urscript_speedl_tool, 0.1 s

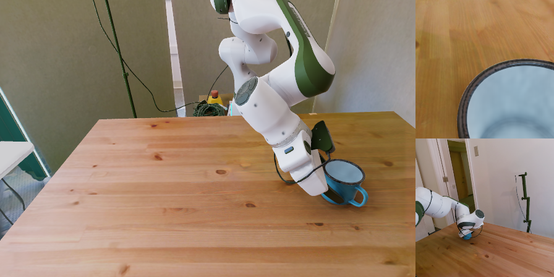R 295 454 435, 66 73 -13, -20 1 -98, 84. Camera 480, -3 56 83, 100 5 0

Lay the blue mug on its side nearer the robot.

speedl(in_tool([0.000, 0.000, 0.000, 0.00, 0.00, 0.00]), a=5)
rq_move(0)
